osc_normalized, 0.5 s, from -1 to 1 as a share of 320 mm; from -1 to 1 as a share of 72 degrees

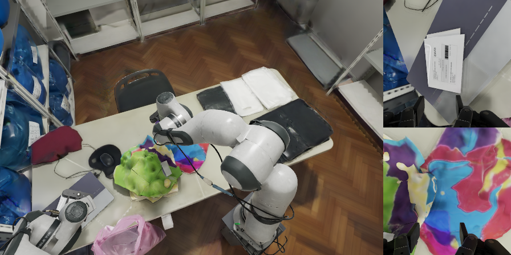R 552 -258 177, 0 -2 -100, 13 -99 2, 62. L 517 362 165, 37 38 -85, -60 -60 -53, 50. Camera 65 -8 1217, 39 -31 -87, -62 -79 0

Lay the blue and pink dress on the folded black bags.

[0.014, -0.174, -0.224, 0.002, -0.002, 0.000, -0.39, 0.000, 0.000, 0.000, 0.000, 0.000, 0.000, -0.12]
